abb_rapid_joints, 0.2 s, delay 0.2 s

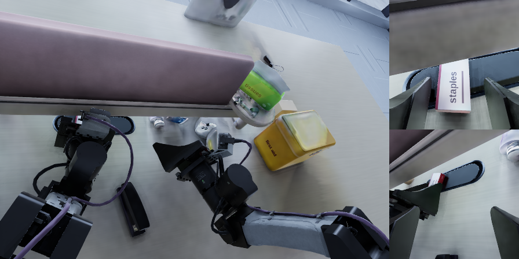R joints 18 101 32 59 4 41, 425 -162 111, 96 23 -17, 7 -77 -63, 86. L joints -34 142 78 57 -18 -3, 541 2 31, 96 -27 -11, -27 -96 2, 64. Camera 150 195 700, 41 -56 -72, -29 -83 48
T_ROB_R: MoveAbsJ [17.7,100.6,31.7,58.9,4.1,40.9], vmax, fine, tool0;
T_ROB_R: g_MoveTo 86.1;
T_ROB_L: MoveAbsJ [-34.4,142.0,78.2,57.1,-18.4,-3.4], vmax, fine, tool0;
T_ROB_L: g_MoveTo 64.4;

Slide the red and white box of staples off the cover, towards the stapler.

T_ROB_R: g_MoveTo 87.0;
T_ROB_L: MoveAbsJ [-33.5,143.4,79.7,54.8,-16.0,-2.6], vmax, fine, tool0;
T_ROB_L: g_MoveTo 63.9;
